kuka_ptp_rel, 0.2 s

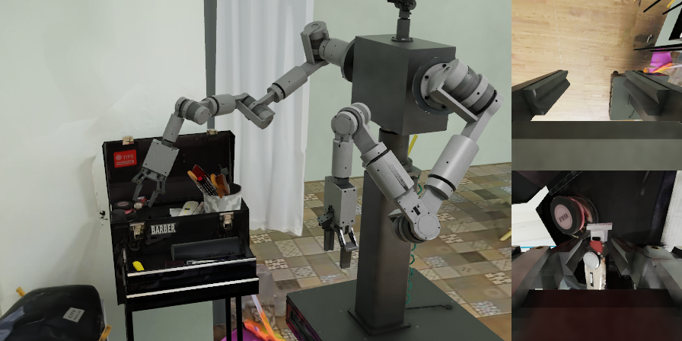R joints 158 -94 65 35 14 -74 -31, 754 -235 77, 43 1 -90, -84 36 -40, 42. L joints 50 69 -83 -111 -49 138 -50, 392 463 146, -1 -3 -100, -2 -100 3, 74. Camera 1023 1616 850, -32 -88 -34, -94 34 0

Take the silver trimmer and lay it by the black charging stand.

R: PTP_REL {A1 0.15, A2 0.01, A3 0.02, A4 0.16, A5 0.04, A6 -0.30, A7 0.01}
R: GRIP(0.0)
